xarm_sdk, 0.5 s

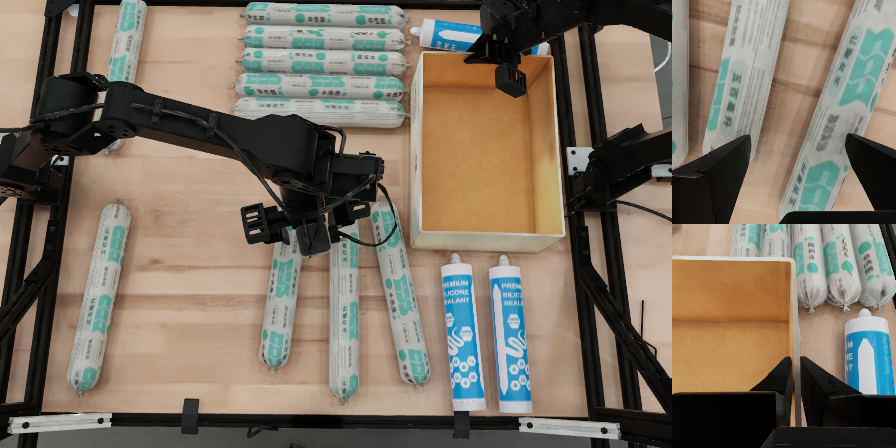R 201 -244 102, 2 63 -78, 100 -3 1, 3. L -89 11 68, -24 -6 -97, -24 97 0, 63. Camera -295 -23 915, 25 -1 -97, 1 -100 1
right.set_servo_cartesian([201.4, -243.6, 101.8, 179.4, -38.8, 88.8])
right.set_gripper_position(35)
left.set_servo_cartesian([-89.1, 10.7, 67.6, 180.0, -14.2, -165.8])
left.set_gripper_position(666)

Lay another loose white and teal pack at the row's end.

right.set_gripper_position(0)
left.set_servo_cartesian([-125.8, 46.6, 71.1, 177.6, -14.6, -184.5])
left.set_gripper_position(672)
